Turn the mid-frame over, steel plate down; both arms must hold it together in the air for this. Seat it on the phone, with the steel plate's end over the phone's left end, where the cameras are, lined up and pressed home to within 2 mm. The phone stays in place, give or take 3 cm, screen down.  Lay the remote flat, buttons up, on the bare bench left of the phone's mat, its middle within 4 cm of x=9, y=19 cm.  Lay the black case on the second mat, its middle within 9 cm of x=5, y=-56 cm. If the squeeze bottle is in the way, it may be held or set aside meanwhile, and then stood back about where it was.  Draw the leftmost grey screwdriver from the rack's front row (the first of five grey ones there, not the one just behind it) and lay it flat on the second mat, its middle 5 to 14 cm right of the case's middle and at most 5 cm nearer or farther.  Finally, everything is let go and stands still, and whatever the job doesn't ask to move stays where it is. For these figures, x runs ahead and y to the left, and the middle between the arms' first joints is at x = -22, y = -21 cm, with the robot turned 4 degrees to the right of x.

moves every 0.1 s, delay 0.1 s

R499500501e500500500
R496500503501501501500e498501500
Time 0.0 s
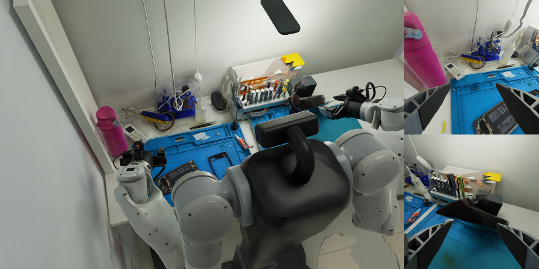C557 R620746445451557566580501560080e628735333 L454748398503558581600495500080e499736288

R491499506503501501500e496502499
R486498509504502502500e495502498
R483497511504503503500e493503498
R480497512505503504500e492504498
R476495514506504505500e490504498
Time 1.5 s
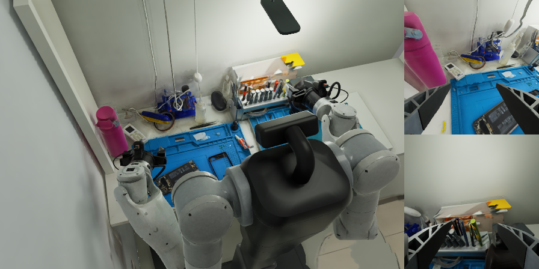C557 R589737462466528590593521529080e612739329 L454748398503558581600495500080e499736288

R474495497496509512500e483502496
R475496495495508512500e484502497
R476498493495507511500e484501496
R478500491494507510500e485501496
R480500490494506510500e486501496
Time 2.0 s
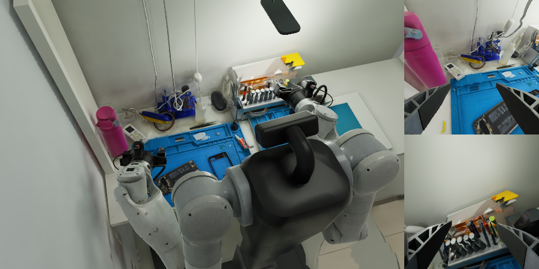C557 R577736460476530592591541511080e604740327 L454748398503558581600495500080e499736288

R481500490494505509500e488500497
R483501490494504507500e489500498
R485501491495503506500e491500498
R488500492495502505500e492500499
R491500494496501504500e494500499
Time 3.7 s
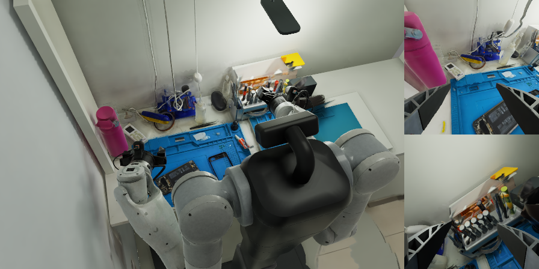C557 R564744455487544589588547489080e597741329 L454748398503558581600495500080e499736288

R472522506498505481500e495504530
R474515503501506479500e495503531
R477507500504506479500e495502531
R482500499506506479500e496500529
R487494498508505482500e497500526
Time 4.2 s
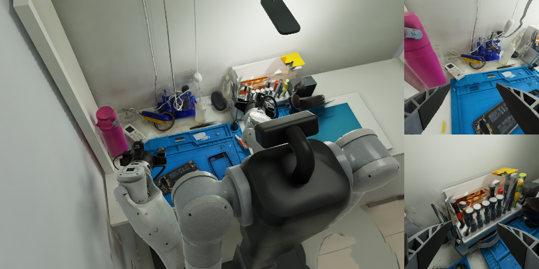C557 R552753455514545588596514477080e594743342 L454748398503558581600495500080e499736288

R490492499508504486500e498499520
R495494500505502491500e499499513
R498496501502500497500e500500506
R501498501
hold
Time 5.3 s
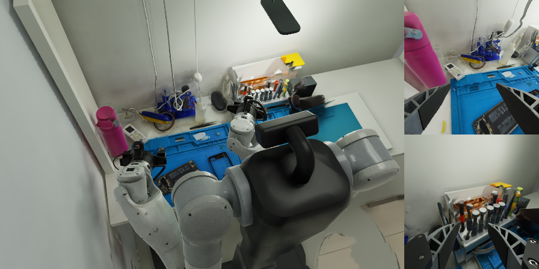C557 R549752456525535590596500473041e593743350 L454748398503558581600495500080e499736288

R504502508500500500485e491500492
R504505505499501501495
R502504505
R502502506
R502501506
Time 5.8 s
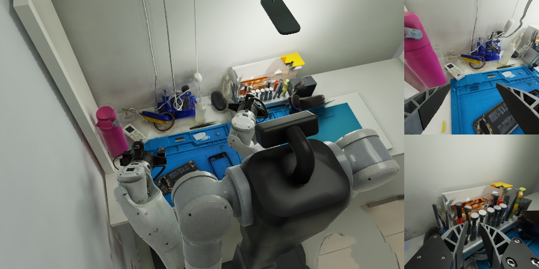C557 R551753459525534590596500473021e591743349 L454748398503558581600495500080e499736288

R502501506
R502502506e496500498
R502502505e495500498
R501503503
R501502504
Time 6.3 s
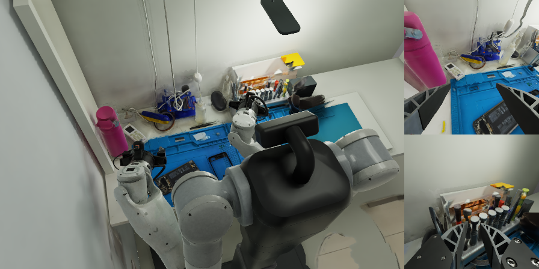C557 R552754461525534591596501473021e590742349 L454748398503558581600495500080e499736288

R502502505
R501501504
R501501504
R502501505
R502501505
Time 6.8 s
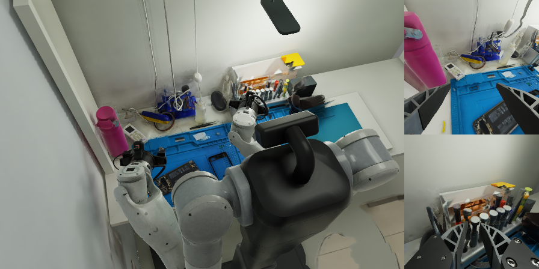C557 R552754463525534590596500473021e590742350 L454748398503558581600495500080e499736288

R502501505
R502501505
R502501504
R501501503500500500479
R501500502500500500479
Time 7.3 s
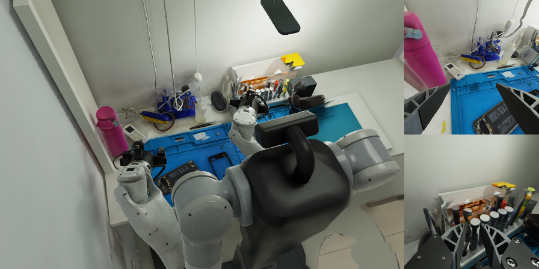C557 R552755464525534590596500473018e590742351 L454748398503558581600495500080e499736288

R501500501500500499486
R501500501500500499486
R501500501500500500486
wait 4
R501494500
R501488499
R501484499
R500484499
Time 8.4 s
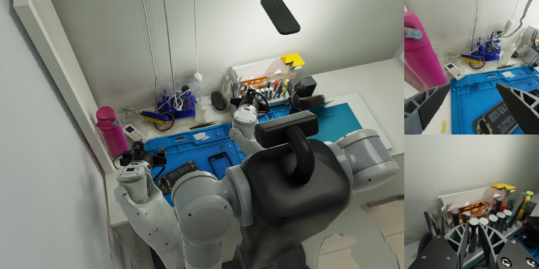C557 R553752465525535590596500473015e590742352 L454748398503558581600495500080e499736288

R499484499
R499485496
R499486493
R498487491
R497487490
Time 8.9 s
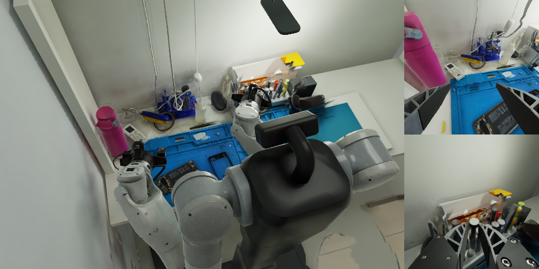C557 R553745463526534590596500473015e589742351 L454748398503558581600495500080e499736288

R497487490
R497488490e491500489
R497489491e490500488
R497491490
R497489489
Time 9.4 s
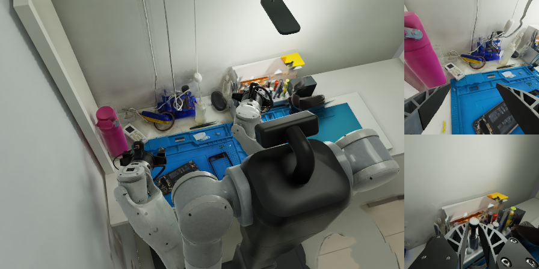C557 R553739459525534590596500473015e587742348 L454748398503558581600495500080e499736288

R497488489
R497488489
R498493493e497500495 Le500500500
R498493493e495499493
R498496494e499500498 Le500500500
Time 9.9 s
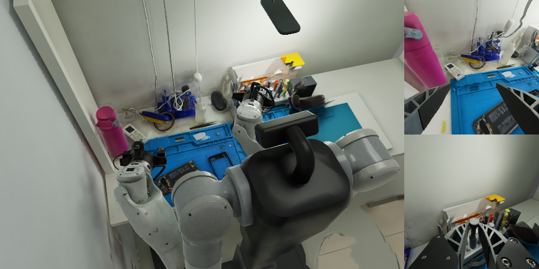C557 R553734455526534590596500473015e586742346 L454748398503558581600495500080e499736288

R497493493
R498495495e501500501 Le500500500
R498492494
R498495495e500500501 Le500500500
R497493494
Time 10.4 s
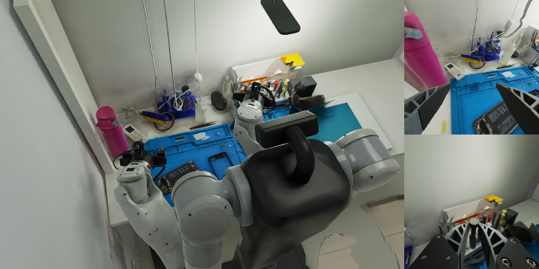C557 R553731453526534590596500473015e586742345 L454748398503558581600495500080e499736288

R498496496
R498498498
R498500499
R498500499
R498500499
R498500499
hold
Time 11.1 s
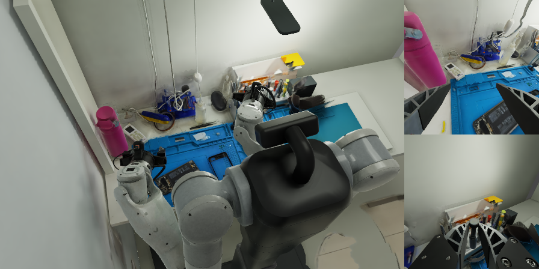C557 R553730452525534590596500473015e586742345 L454748398503558581600495500080e499736288

hold
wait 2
R494496501501498499490e502500504
R479485504505491497490e509501515
R459473506509482493490e520500531
R445467504512474488490e530497546
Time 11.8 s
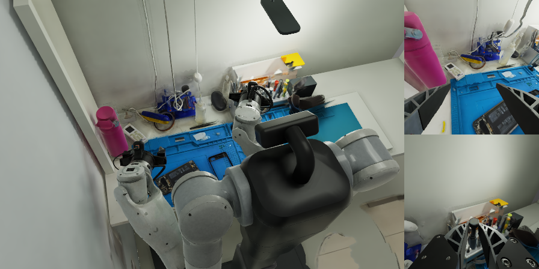C557 R546727452517530594598499482015e589742349 L454748398503558581600495500080e499736288

R440469499514470483490e538490556
R446481494514469478490e544482562
R458499491512471473490e548473563
R478517493510475469490e549464559
R498530500507480468490e548459551
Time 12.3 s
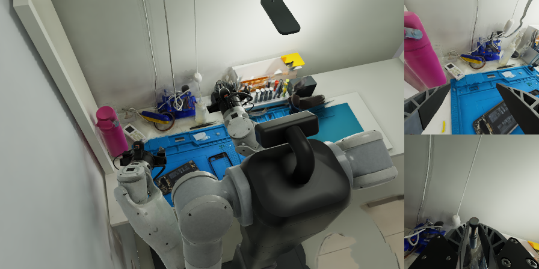C557 R517722447472516595588464532015e607735374 L454748398503558581600495500080e499736288

R518536507504486469490e544457541
R530534512503492473490e538460530
R532526514502496479490e529467520
R524515512501498487490e519478511
R513503507501500495490e509490504
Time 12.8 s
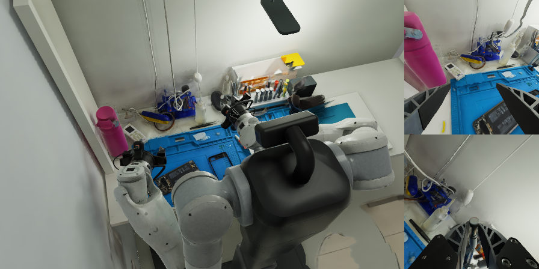C557 R524740448463529588555431546015e624718390 L454748398503558581600495500080e499736288

R505499503
hold
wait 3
R499500500500499499490e500498502
R495500498500496498490e500495504
R489500495501493497490e501491508
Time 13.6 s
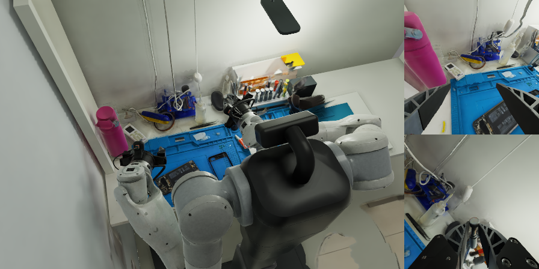C557 R525740448463530588552429547015e626715392 L454748398503558581600495500080e499736288

R485500493502490496490e501485512
R482501491502486495490e502480515
R484503490502484492490e504475516
R488506489502483490490e505471517
R493510488502482488490e506466517
